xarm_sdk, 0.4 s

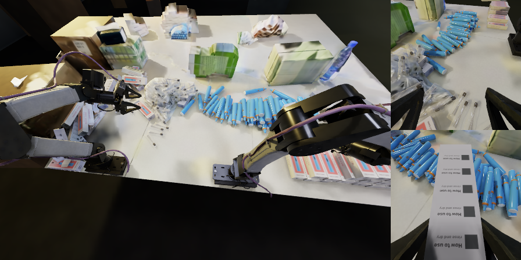R 145 -555 216, 77 22 -60, 35 -93 10, 49. L 254 157 216, 23 -90 -38, -97 -26 2, 73. Camera -157 -176 656, 52 9 -85, 10 -99 -5
right.set_servo_cartesian([144.6, -555.2, 216.1, 170.2, -52.5, 28.4])
right.set_gripper_position(464)
left.set_servo_cartesian([253.5, 157.0, 215.5, 177.4, -67.7, -72.6])
left.set_gripper_position(693)

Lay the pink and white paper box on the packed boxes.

right.set_servo_cartesian([101.6, -598.0, 212.4, 172.6, -52.0, 20.0])
right.set_gripper_position(449)
left.set_servo_cartesian([253.5, 157.0, 215.7, 177.4, -67.7, -72.5])
left.set_gripper_position(699)
